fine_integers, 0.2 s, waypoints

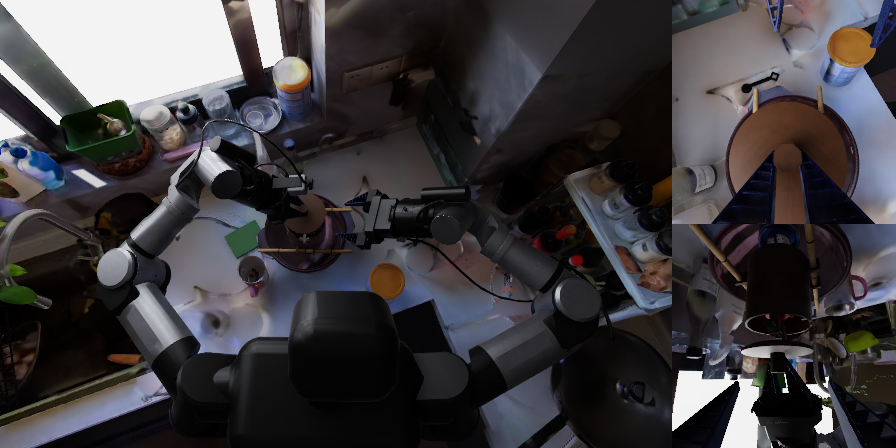R 391 -42 301, 20 76 -62, -97 25 -1, 81. L 427 63 270, 1 -64 -77, -100 0 -1, 22. Camera 31 -7 1263, 34 -1 -94, 0 -100 2
39077,-4172,30087,-14366,18393,6909,8069,42742,6329,26998,18231,-18247,6712,2178

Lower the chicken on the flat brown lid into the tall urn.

39086,-4140,30068,-14366,18393,6902,8150,42642,6264,24621,18207,-18261,6669,0
